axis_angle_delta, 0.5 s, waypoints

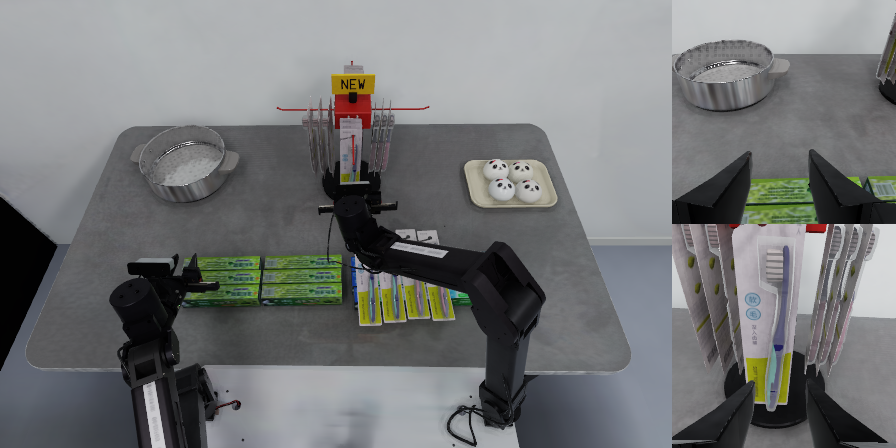R 443 -16 182, 96 2 -27, 3 -100 3, 30. L 236 329 208, 94 0 -35, 1 -100 0, 33. Camera -153 3 918, 56 3 -83, 2 -100 -2

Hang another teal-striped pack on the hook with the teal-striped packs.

right position: -8.8 -1.9 -3.2; rotation: -0.02 1.00 0.02 35.8; gripper: 3.0
left position: 0.0 0.0 0.0; rotation: 0.21 -0.85 -0.48 0.1; gripper: 3.4
